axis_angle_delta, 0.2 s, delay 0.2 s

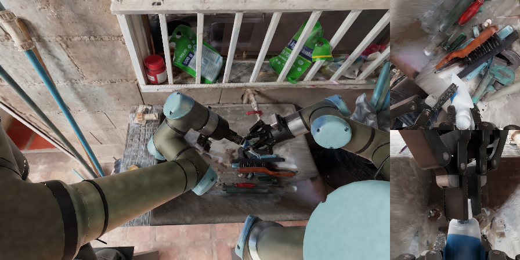R 400 -201 144, 0 70 -71, 100 -1 0, 36. L 402 -168 179, 4 -71 -71, 73 50 -47, 17. Camera 83 14 773, 52 -3 -85, -3 -100 1

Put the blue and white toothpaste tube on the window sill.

right position: 0.0 0.0 0.0; gripper: 0.0
left position: 0.0 0.0 -0.3; rotation: 0.04 -0.70 -0.71 32.0; gripper: 0.0
